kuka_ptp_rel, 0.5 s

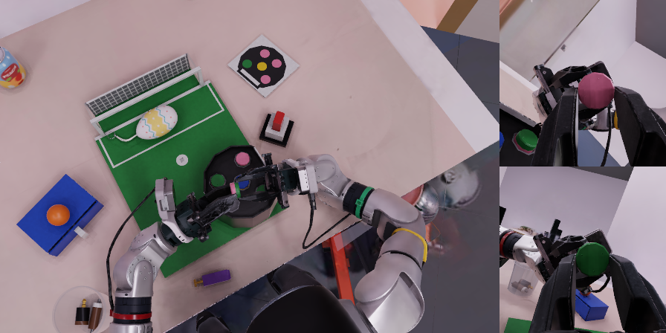R joints -35 -48 47 16 68 -57 58, 272 -59 195, 14 89 44, 86 -33 38, 26. L joints -46 36 -32 9 -91 34 -52, 276 -37 195, -2 -94 33, -69 25 68, 26. Camera 93 36 915, 27 -17 -95, -52 -85 0

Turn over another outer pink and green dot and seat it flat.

R: PTP_REL {A1 0.03, A2 0.06, A3 -0.02, A4 0.07, A5 0.02, A6 -0.03, A7 0.22}
R: GRIP(36.6)
L: PTP_REL {A1 0.07, A2 0.17, A3 0.08, A4 0.02, A5 0.09, A6 0.09, A7 -0.30}
L: GRIP(0.0)
